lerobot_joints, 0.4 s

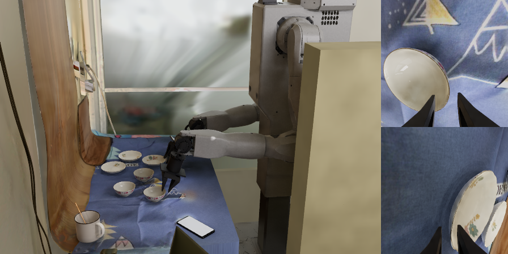R joints 8 -4 18 96 88 -9 42, 532 -66 24, 69 13 -71, 70 12 71, 16. L joints 2 13 0 -93 -77 1 76, 559 303 51, 32 0 -95, -95 0 -32, 25. Torso joints -241. Base. Camera 644 1881 892, -11 -93 -34, -99 12 0
{"right_j1.pos": 8.5, "right_j2.pos": -4.1, "right_j3.pos": 18.4, "right_j4.pos": 96.4, "right_j5.pos": 88.1, "right_j6.pos": -9.0, "right_j7.pos": 41.8, "right_grip.pos": 18, "left_j1.pos": 2.2, "left_j2.pos": 12.9, "left_j3.pos": -0.2, "left_j4.pos": -93.3, "left_j5.pos": -77.5, "left_j6.pos": 1.0, "left_j7.pos": 76.1, "left_grip.pos": 28, "t1.pos": -241.5, "forward.pos": 0.0, "left.pos": 0.0, "turn_left.pos": 0.0}

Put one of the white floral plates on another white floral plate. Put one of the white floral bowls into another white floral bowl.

{"right_j1.pos": 7.7, "right_j2.pos": -4.2, "right_j3.pos": 18.5, "right_j4.pos": 94.8, "right_j5.pos": 87.9, "right_j6.pos": -9.0, "right_j7.pos": 41.0, "right_grip.pos": 20, "left_j1.pos": 2.7, "left_j2.pos": 12.7, "left_j3.pos": -0.4, "left_j4.pos": -91.3, "left_j5.pos": -77.6, "left_j6.pos": 0.8, "left_j7.pos": 74.6, "left_grip.pos": 28, "t1.pos": -241.5, "forward.pos": 0.0, "left.pos": 0.0, "turn_left.pos": 0.0}
